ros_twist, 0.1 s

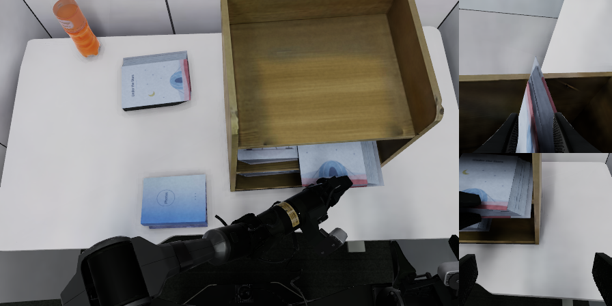R 101 -300 259, 86 7 -50, 6 -100 -2, 99. L 226 -185 196, 45 -84 -31, -21 24 -95, 28. Camera 46 31 957, 32 1 -95, -3 -100 -2

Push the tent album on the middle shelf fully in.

right_twist: {linear: {x: 0.000, y: 0.000, z: 0.000}, angular: {x: 0.00, y: 0.00, z: 0.00}}
right_gripper: {position: 0.099}
left_twist: {linear: {x: 0.102, y: 0.001, z: 0.003}, angular: {x: 0.00, y: 0.00, z: 0.00}}
left_gripper: {position: 0.026}
